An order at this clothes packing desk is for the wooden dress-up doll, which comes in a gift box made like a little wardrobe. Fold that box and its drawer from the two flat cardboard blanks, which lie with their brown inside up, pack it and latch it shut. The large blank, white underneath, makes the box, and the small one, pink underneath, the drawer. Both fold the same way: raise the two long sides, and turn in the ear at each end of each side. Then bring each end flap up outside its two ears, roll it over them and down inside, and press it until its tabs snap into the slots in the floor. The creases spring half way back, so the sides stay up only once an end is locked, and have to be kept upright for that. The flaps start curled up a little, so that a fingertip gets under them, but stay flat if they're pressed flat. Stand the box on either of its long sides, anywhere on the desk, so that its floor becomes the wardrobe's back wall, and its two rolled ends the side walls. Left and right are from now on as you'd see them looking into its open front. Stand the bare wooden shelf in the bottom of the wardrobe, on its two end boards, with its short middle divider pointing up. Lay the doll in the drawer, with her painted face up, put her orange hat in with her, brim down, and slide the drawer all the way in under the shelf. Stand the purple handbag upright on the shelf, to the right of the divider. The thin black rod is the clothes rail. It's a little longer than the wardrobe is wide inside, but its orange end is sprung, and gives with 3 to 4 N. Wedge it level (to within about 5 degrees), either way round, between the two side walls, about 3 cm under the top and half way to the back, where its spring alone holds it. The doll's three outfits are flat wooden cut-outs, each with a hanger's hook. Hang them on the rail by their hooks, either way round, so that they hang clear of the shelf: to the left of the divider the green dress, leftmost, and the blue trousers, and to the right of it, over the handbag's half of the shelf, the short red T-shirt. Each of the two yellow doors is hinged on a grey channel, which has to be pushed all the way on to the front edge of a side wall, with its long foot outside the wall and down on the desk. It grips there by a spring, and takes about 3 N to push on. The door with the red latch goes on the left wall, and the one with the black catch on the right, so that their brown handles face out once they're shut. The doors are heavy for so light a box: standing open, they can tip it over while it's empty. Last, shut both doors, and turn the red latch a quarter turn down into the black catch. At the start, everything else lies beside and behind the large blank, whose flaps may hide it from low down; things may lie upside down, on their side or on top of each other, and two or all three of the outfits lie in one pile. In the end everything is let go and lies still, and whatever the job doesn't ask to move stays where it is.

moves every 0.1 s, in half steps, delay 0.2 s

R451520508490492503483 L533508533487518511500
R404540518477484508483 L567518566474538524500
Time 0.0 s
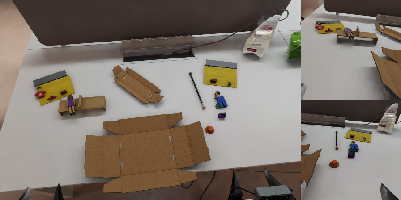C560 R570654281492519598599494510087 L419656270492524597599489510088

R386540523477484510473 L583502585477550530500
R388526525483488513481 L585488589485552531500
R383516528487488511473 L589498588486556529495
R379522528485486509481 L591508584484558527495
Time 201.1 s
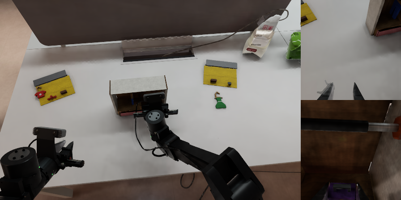C560 R500678356489536593599500512034 L434650300509564576599501487022

hold
hold
hold
hold
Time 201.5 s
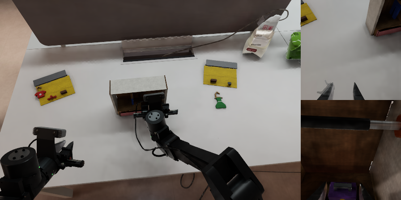C560 R500679356488536593599500512037 L434650300509564576599501487022

hold
hold
R502498476498498498500
R506496450
R499488440498500500500
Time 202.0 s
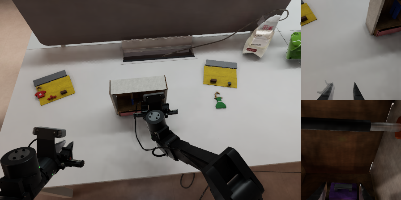C560 R500679355488536592599500513037 L434650300509564576599501487022

R495480441498500502500
R471484461500502502481
R450490480500502502481
R433498486500502502472
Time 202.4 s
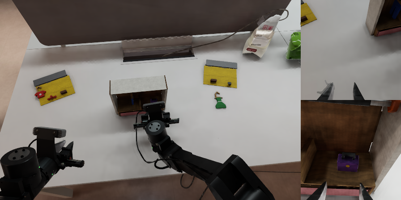C560 R500678345487538591599498515033 L434650300509564576599501487022

R433508486498502500481
R462508503498504500494
R488506519
R504504526
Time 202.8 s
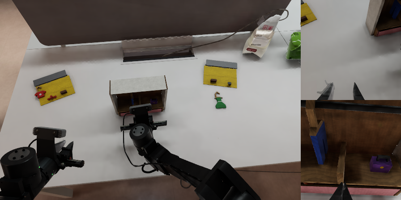C560 R487677342486537592599500516000 L434650300509564576599501487022

R506504525
R502504520
R501504518
R503504512
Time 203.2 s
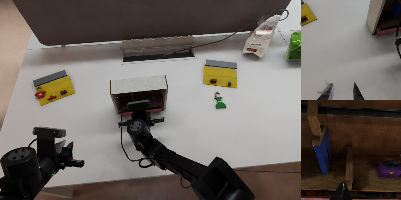C560 R486677347487537592599500514000 L434650300509564576599501487022

R503502506
R506506480
R507508458
R506514454
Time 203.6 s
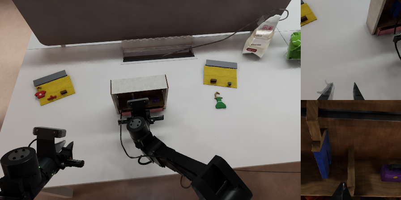C560 R486678348487538592599500514000 L434650300509564576599501487022

R501506464
R501522482
R502534496
R502526500
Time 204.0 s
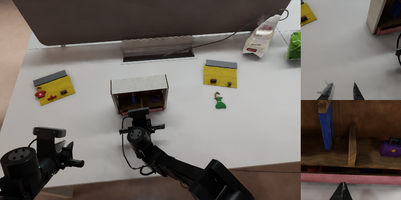C560 R487683340487539591599498515000 L434650300509564576599501487022

R501516512
R500498528
R500498524
R501502516
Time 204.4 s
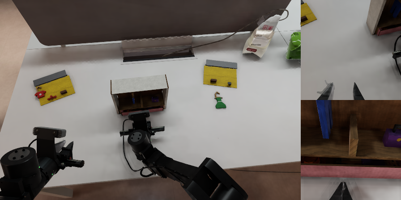C560 R487687342487538592599499514000 L434650300509564576599501487022

R497506514
R497504518
R499502518
R499504514
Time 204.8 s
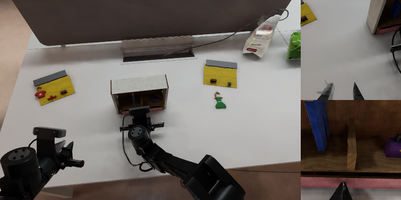C560 R487686346487537592599501513000 L434650300509564576599501487022

R499504512
R499504512
R499502512
R499502508
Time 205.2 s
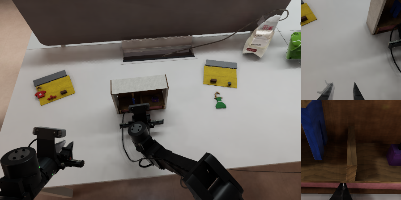C560 R486686348487537592599501513000 L434650300509564576599501487022

R502504504
hold
hold
hold
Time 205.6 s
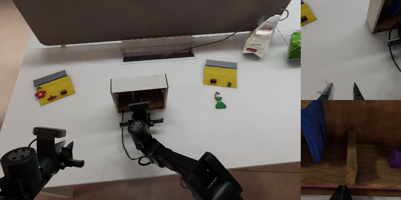C560 R486686350487537592599501514000 L434650300509564576599501487022

hold
R506494478
R512486457
R509454465
R503422486504500504500
R503440508
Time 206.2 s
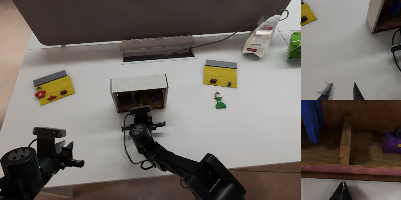C560 R488687345488540591599498514000 L434650300509564576599501487022

R503478514
R501502512
R497504512
R497502514
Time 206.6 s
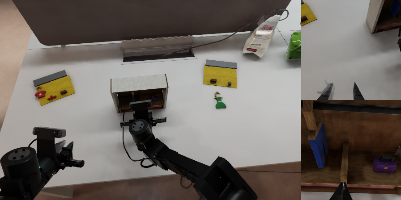C560 R488678346488538592599500514000 L434650300509564576599501487022

R499500508
R499500508
R497500512
R499500510
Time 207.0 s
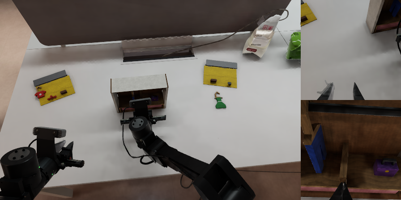C560 R488678348487538591599500514000 L434650300509564576599501487022

hold
hold
hold
hold
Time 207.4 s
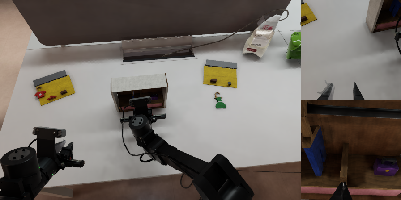C560 R488678350487538591599500514000 L434650300509564576599501487022

R504498456
R507496414
R538486427496502496514
R569476464491502493509
R614484503481506488514
R631500515473504484508
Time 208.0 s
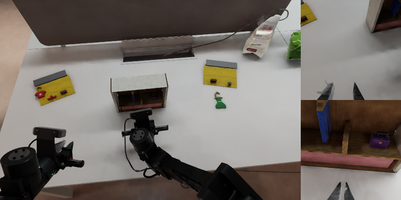C560 R490680337487542590599496516003 L434650300509564576599501487022

R631506515469502485516
R627508513467500487512
R624508510467500491516
R626508508464500493511
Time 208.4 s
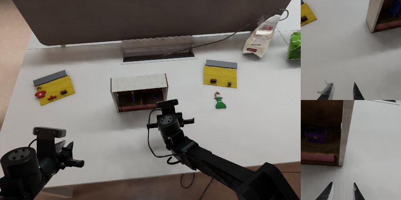C560 R518678341496557582599491512025 L434650300509564576599501487022

R626506510466500497516
R623502512466500499512
R621502512467500505517
R622504508467500507511
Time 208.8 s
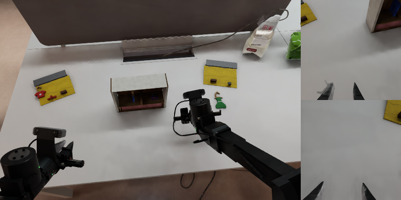C560 R544680343500574567599490511046 L434650300509564576599501487022

R622510508467502511516
R620514506467502515511
R568512498477498510506
R519510490488496505500
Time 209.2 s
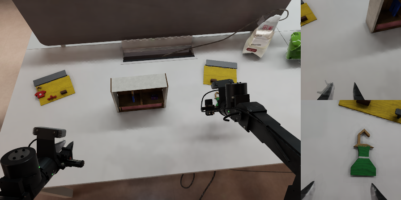C560 R569680346497585553600498508066 L434650300509564576599501487022

R481506490496494504500
R486500497
R496500498
R496500498
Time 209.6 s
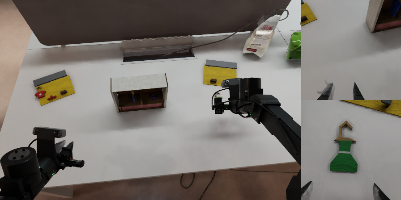C560 R575681346494588546600502509070 L434650300509564576599501487022

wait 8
R499516508 L546486506523492488500
R499534516 L591470512544484476500
R498548520 L611454519558482459500
R501552518498498500500 L602442525562478449500
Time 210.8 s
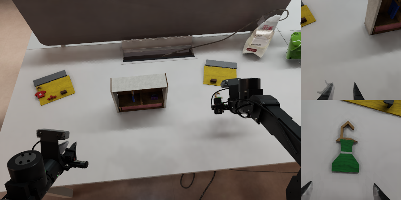C560 R574682346493588547600503509070 L439650300509559580599499489022

R501538518 L597446522557480443500
R501528518 L595444518553484436500
R501516512 L587444515548488430505
R501508506 L583446511544492427505
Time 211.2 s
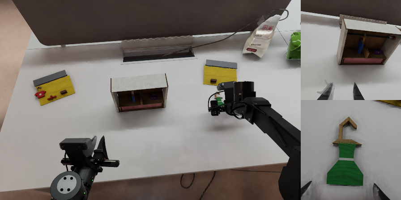C560 R574690348493589545599503510070 L461644304513526596596474494022

R502504504500500498463 L579450511538496425500
R502502504500500498463 L580450509535498423500
R498468502500498500476 L576454506531502422500
R496434498500496500490 L574458504527506422500
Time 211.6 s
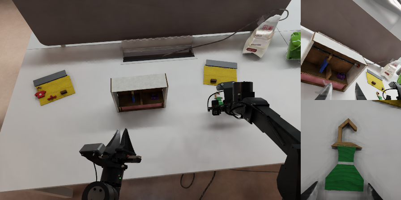C560 R574691349493589546599503510049 L479637308513497599578438488026

R463420481504478502490 L542470501516504449500
R433420466510462505490 L512484499508502477500
R403436454511448507490 L498494500503500492500
R396446447513442507490
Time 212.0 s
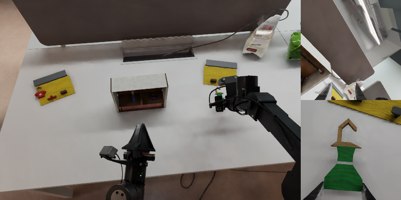C560 R570680348489587548598503517043 L492630309510479597549416476026

R398444449517442507490
R398438453519442508490
R397436455521442508490
R396438451523440508490
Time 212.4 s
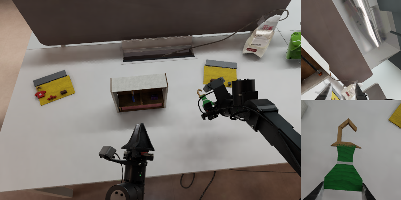C560 R551669339467582547586505551043 L491630309509478597548415476026

R396440449523442508490
R396440449525442508490
R398438449525442510490
R398438447527442510490
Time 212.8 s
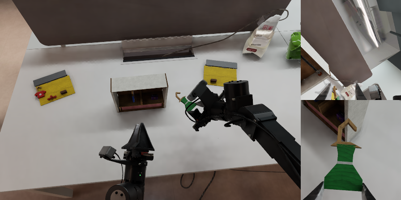C560 R531657330446573542562500579043 L491630309509478597548415476026

R398436447527444512490
R396432447529444514490
R398432447531444515490
R400432448531444515490
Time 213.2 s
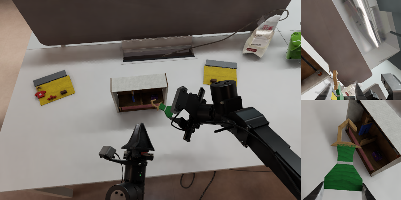C560 R511646320428563530531489595043 L491630309509478597547415476026

R439456467521464510490
R477488486508486505490
R498504500
R502504502
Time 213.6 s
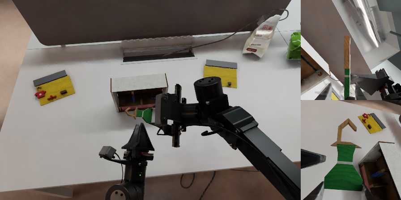C560 R495634312417553518504474597043 L491630309509478597547415476026

hold
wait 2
L503490530498498502500
L505480563
L505490555
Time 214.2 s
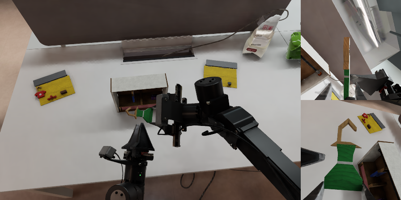C560 R495635313417552518505474596043 L491630309510478597547415476026

L505504533
L507506511
L504504504
L500504502498500502473
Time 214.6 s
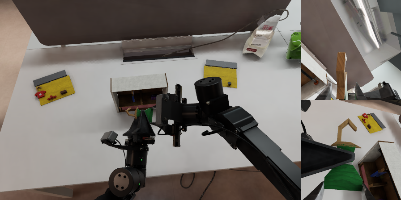C560 R495635313417552518505474596043 L492627318509478597548415477026

L500502500498500502473
L500502500498500500486
L500502500498498500494
L500502500498498500494
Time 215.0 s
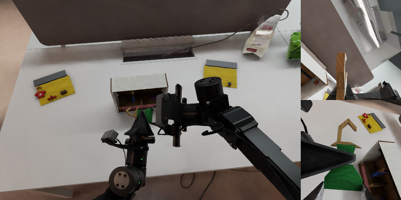C560 R495635313417552518505474597043 L492627318509478597548415477007

L500502500500498500494
hold
hold
hold
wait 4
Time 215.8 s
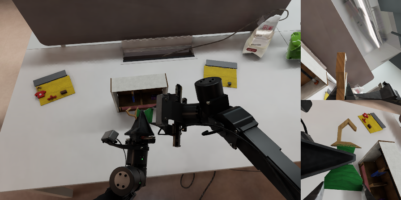C560 R495635313417552518505474597043 L492627318509478597548415477007

R498500500500500500516
R498500500500500500516
R500500500500500500511
hold
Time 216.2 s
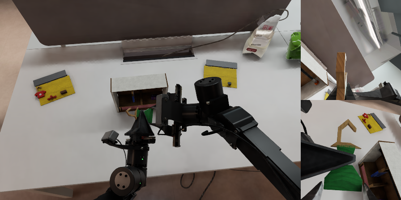C560 R495635313417552518504474597052 L492627318508479597548415478007

hold
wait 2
R539482491
R576464482498502500500
R596480482490524495500 L486526521496492524494
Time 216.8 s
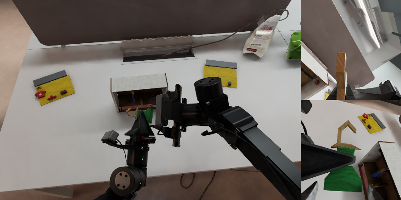C560 R496635312417552518505475597058 L492627318508479597548415478007

R592510484481542490500 L470554542490482547494
R587540491475558490500 L461574555487478563494
R590550499475570492500 L463574555487478565494
R590546503478576496500 L467572553487480565494
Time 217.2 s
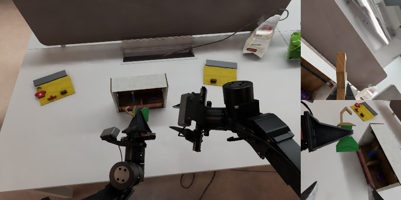C560 R513633310422557528521481596058 L488634323505483598564425484007

R590542507482578501500 L465572553485480565494
R592540508486578505500 L463572555482480567494
R592540508489578507500 L463574555480482567494
R592540506493580511500 L463576555480484567494
